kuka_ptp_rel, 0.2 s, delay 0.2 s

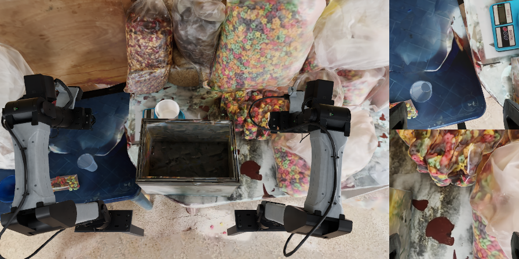R joints -9 77 96 -83 -5 -9, 275 -340 296, 45 2 -89, 3 -100 -1, 94. L joints 12 79 96 -81 8 12, 289 346 288, 45 -4 -89, -4 -100 3, 80. Camera -96 -22 943, 47 -2 -88, 0 -100 2

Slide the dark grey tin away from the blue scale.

R: PTP_REL {A1 5.43, A2 -2.15, A3 -3.62, A4 2.13, A5 2.49, A6 4.74}
R: GRIP(74.7)
L: PTP_REL {A1 -1.95, A2 4.75, A3 -2.40, A4 7.46, A5 4.03, A6 4.65}
L: GRIP(37.7)
